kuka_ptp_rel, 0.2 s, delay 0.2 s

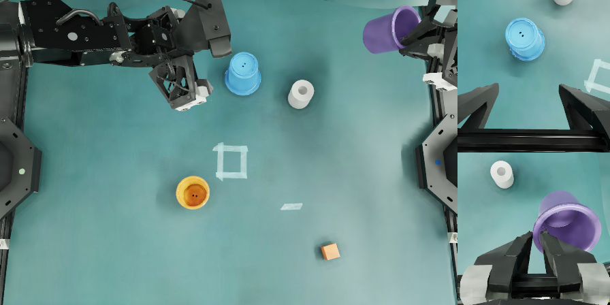R joints -53 -40 51 17 50 -44, 164 -284 197, 22 47 -85, 95 -29 9, 7. L joints 19 2 22 4 32 3, 148 44 155, 20 -45 -87, -96 -27 -8, 65. Camera -133 4 790, 21 -1 -98, -1 -100 0

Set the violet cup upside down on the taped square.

R: PTP_REL {A1 5.30, A2 -0.83, A3 2.60, A4 -1.37, A5 -6.77, A6 3.69}
R: GRIP(0.0)
L: PTP_REL {A1 -0.45, A2 -2.07, A3 4.42, A4 -1.69, A5 -6.96, A6 1.96}
L: GRIP(66.0)
